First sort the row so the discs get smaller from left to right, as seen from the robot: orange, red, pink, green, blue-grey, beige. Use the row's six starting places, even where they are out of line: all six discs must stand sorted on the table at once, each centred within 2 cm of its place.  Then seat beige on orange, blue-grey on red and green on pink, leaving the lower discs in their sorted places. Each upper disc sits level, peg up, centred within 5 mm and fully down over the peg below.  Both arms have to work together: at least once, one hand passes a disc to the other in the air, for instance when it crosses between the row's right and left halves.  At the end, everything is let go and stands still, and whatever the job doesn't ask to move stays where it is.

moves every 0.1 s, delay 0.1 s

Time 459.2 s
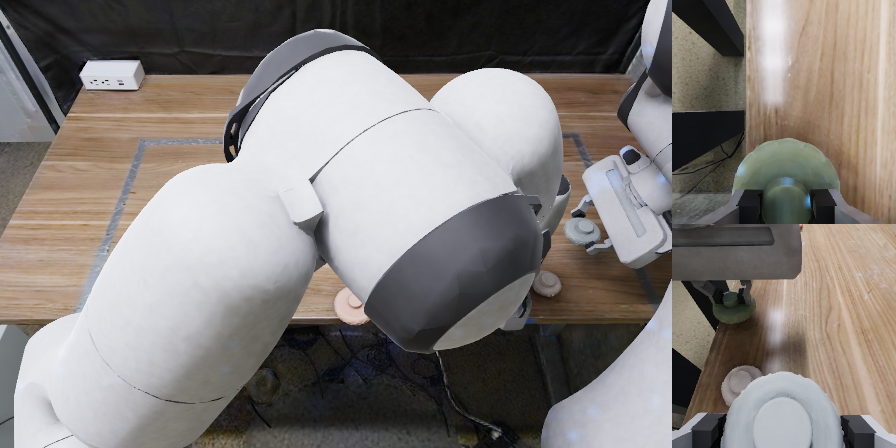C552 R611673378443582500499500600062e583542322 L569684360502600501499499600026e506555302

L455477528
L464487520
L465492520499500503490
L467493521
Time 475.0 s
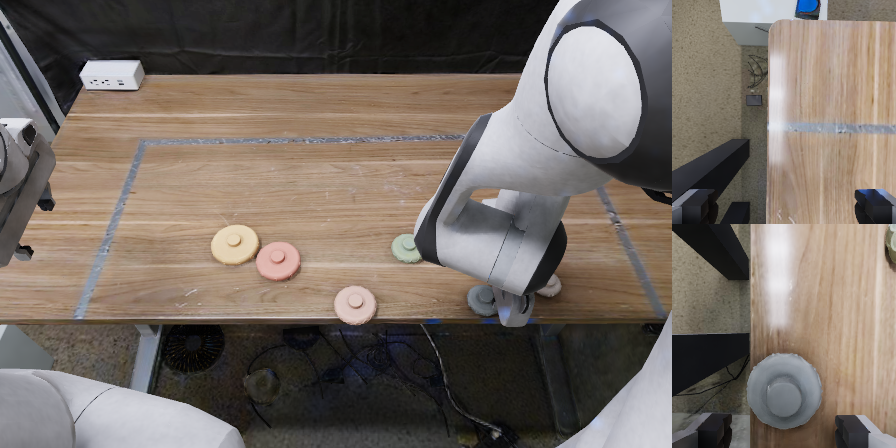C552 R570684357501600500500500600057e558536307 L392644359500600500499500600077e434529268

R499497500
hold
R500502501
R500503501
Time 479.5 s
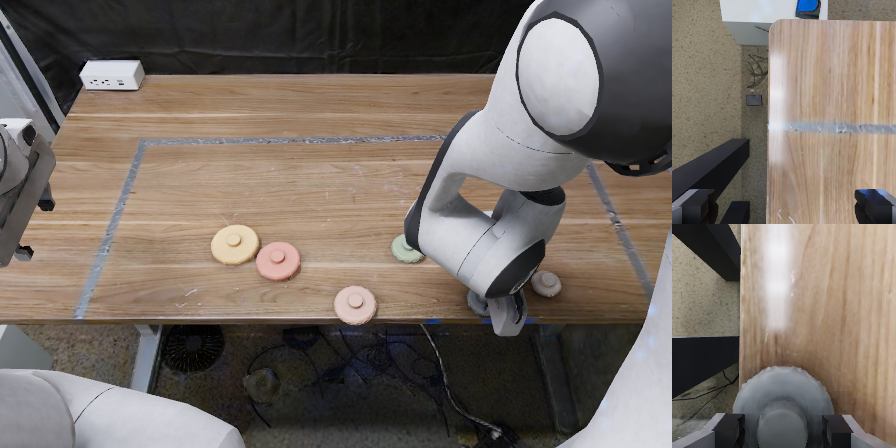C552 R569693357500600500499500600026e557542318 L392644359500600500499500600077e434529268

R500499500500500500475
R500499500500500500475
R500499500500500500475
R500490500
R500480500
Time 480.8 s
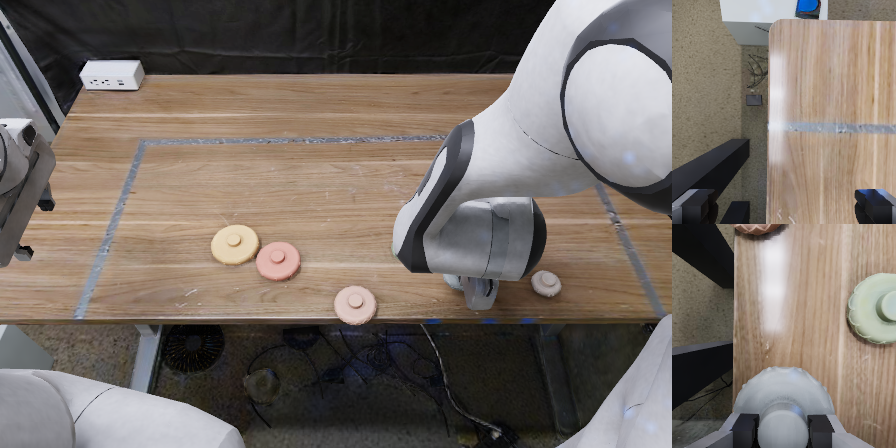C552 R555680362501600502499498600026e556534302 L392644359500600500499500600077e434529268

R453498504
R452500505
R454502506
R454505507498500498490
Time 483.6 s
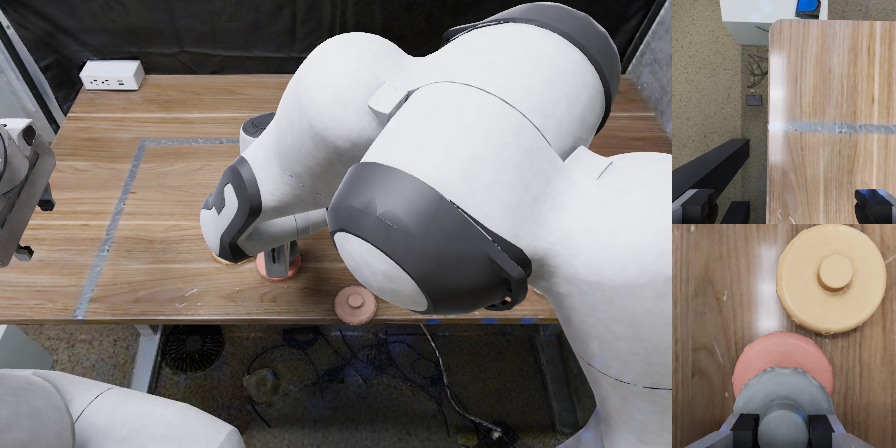C552 R476684379498600501499499600026e523555305 L392644359500600500499500600077e434529268

R491505501
R494504500
R496502500
R498501499
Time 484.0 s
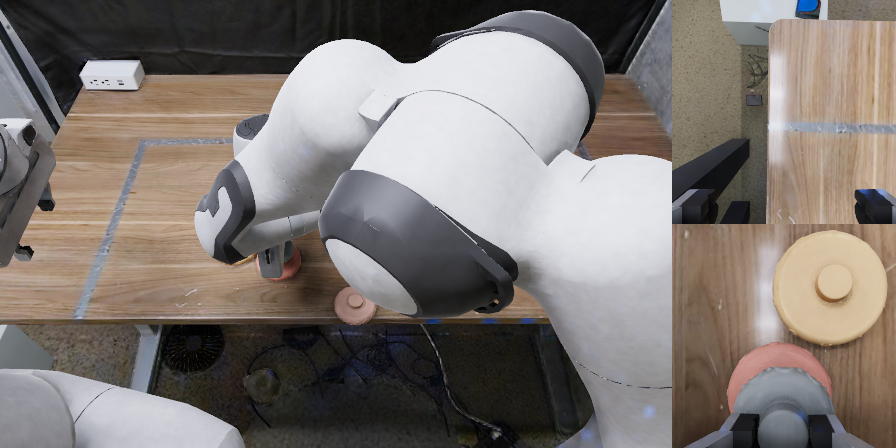C552 R474685380498600501499499600026e522556306 L392644359500600500499500600077e434529268

R498500499
R499500499
hold
hold
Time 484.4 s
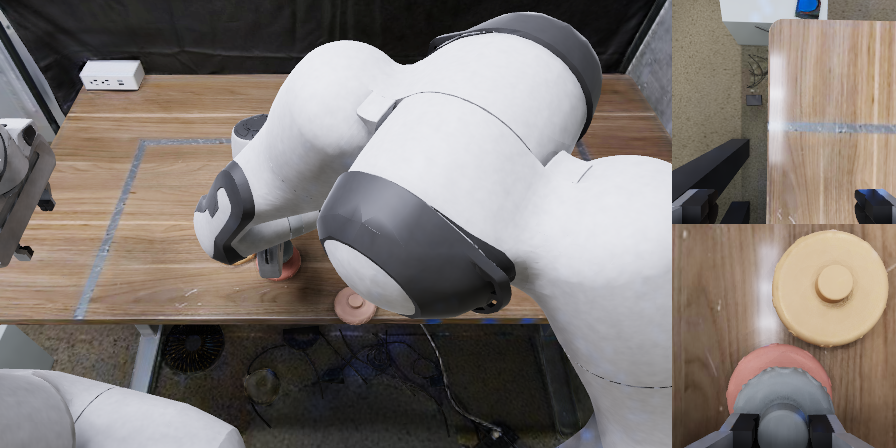C552 R474685380499600501499499600026e522557306 L392644359500600500499500600077e434529268

hold
hold
hold
hold
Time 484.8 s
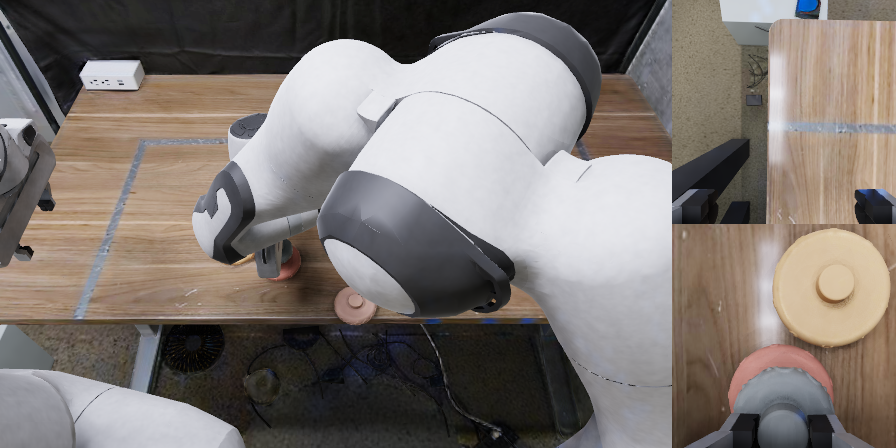C552 R474685380500600500500500600026e522557306 L392644359500600500499500600077e434529268

hold
R498501499
R498502499
R498503499500503501490
R499504500500506500490
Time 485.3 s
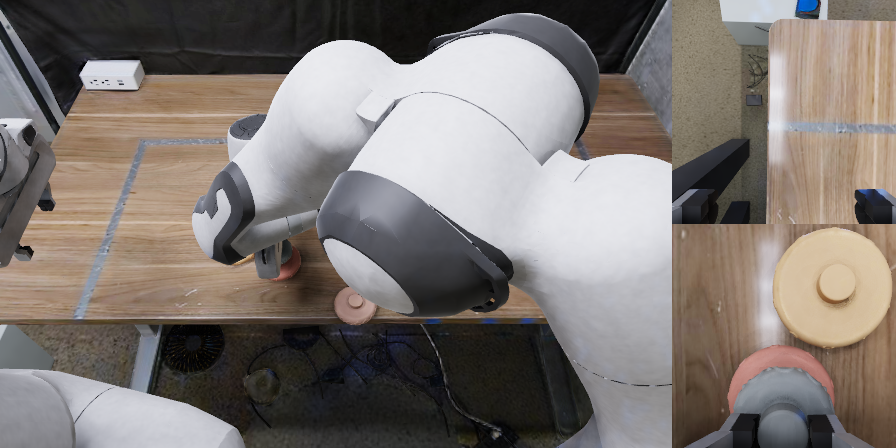C552 R474685379501600500500500600026e522557306 L392644359500600500499500600077e434529268

R499504500500509501490
R499504501500511501490
R499504500500513501490
R499504500500514501490
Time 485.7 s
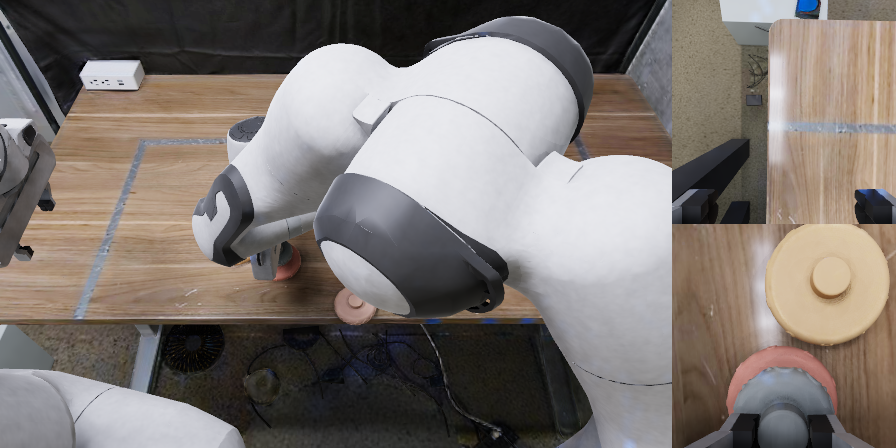C552 R474686379501600500510500600026e521558307 L392644359500600500499500600077e434529268

R499504500500514501490
R499505499500514501490
R499506499500514501490
R499507499500514501490
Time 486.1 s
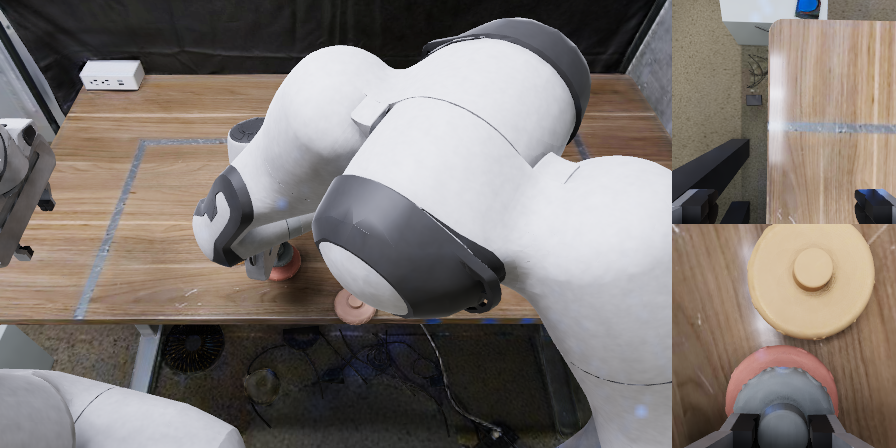C552 R474687379501600500522500598026e521558307 L392644359500600500499500600077e434529268

R499508499501514501490
R498507499501515501490
R498505500501515501490
R498506500501515501490
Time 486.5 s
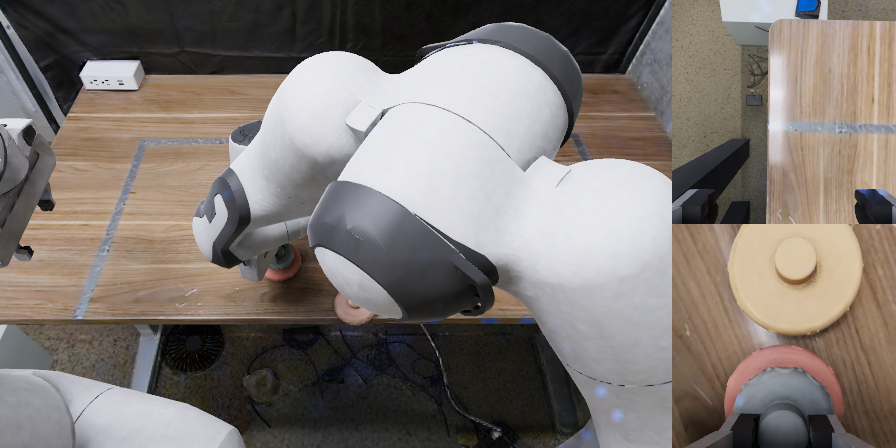C552 R474688379501600499537500593026e520559307 L392644359500600500499500600077e434529268

R499506500501510501490
R500506500501506501490
R500506500501504501490
R500506500501503501490
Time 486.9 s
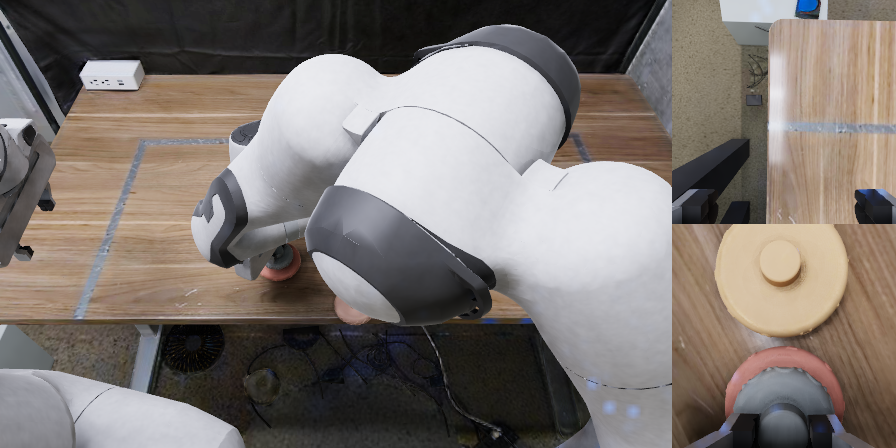C552 R474688379501600499543500590026e520559306 L392644359500600500499500600077e434529268

R500506500
R500506500
R500506500
R500506500
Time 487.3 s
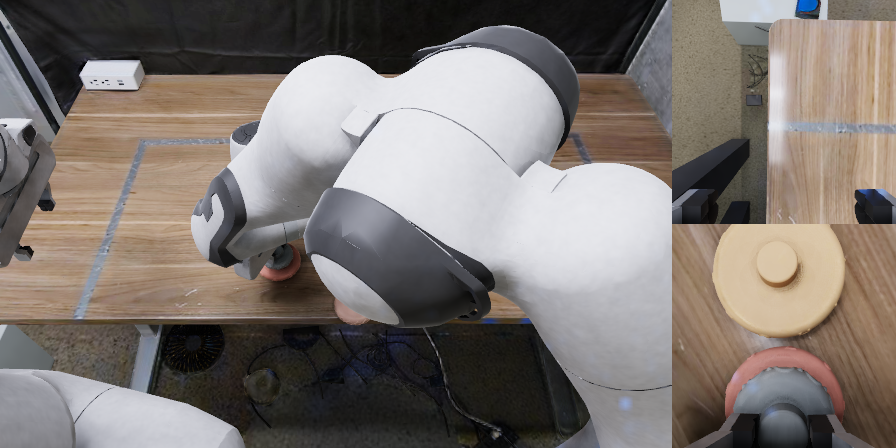C552 R474688379500600499545501590026e519559306 L392644359500600500499500600077e434529268

R500506500
R500503500
R500501500
R500501500501500500518
R500501500501500500518
R500501500501500500518
hold
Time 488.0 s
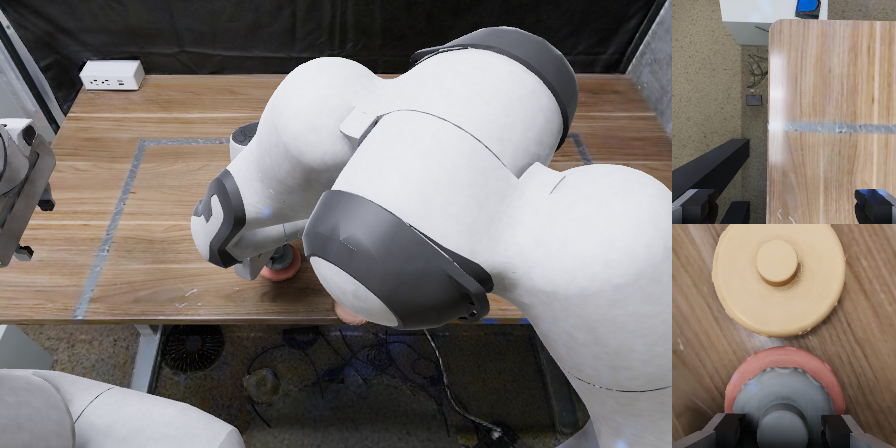C552 R474689379501600499544500590045e519559306 L392644359500600500499500600077e434529268

hold
hold
hold
R500491500500500501514
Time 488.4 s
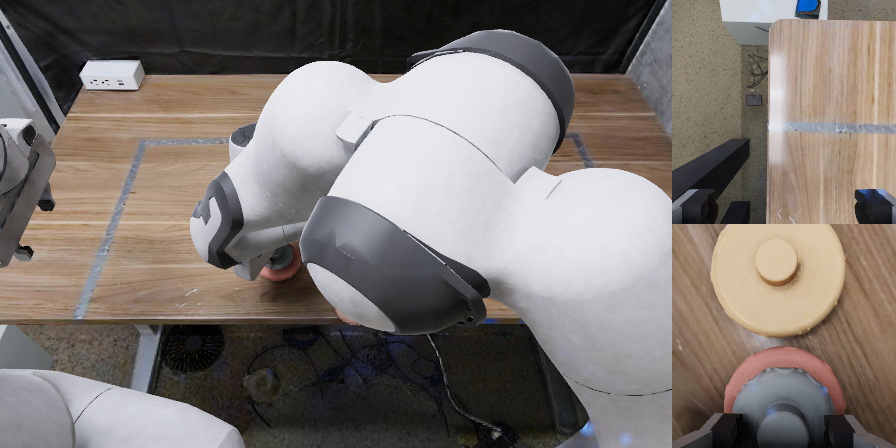C552 R474689379501600500545500589044e519560305 L392644359500600500499500600077e434529268

R500483500500500501514
R500472500500500501509
R500462498
R516462497499496500500
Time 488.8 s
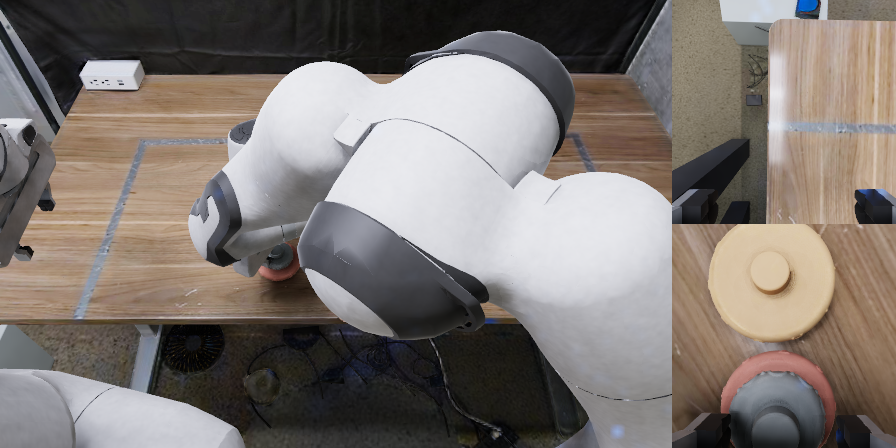C552 R473686381501600502545498589058e519559304 L392644359500600500499500600077e434529268

R532465496498493500500
R541472495498491500500
R551482494497490500500
R555489494497489500500
